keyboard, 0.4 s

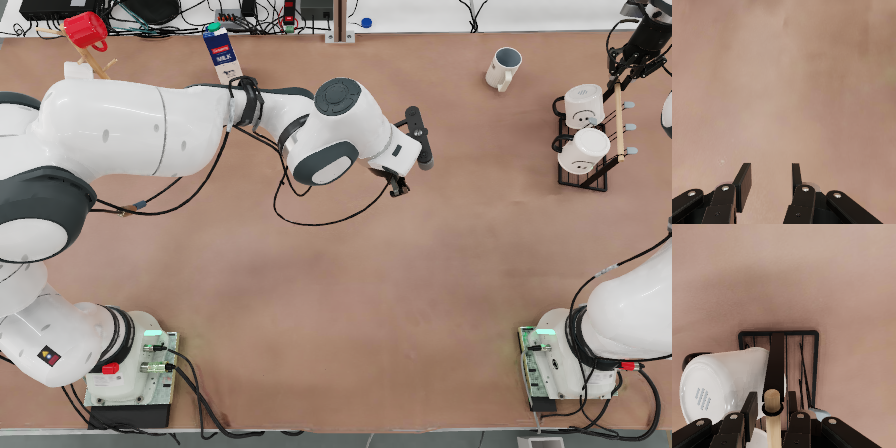R 741 865 727, -4 97 -26, 98 -1 -20, 29. L 142 803 411, 42 91 6, 16 -1 -99, 37. Camera 1041, -1 93 36, 100 1 0

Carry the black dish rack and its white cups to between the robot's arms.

R> a1 x1 L> a1 s1 x1
